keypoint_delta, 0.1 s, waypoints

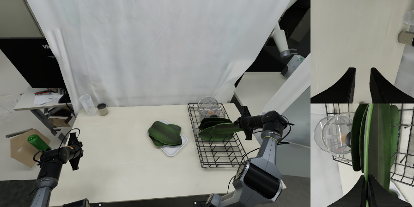R 455 606 454, -6 82 57, 4 57 -82, 2. L -359 676 334, -12 82 57, -16 -58 80, 19. Camera 913, 2 72 70, 100 -3 0

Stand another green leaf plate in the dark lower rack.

R513537516494510486491503492 L500500500499497504500502497
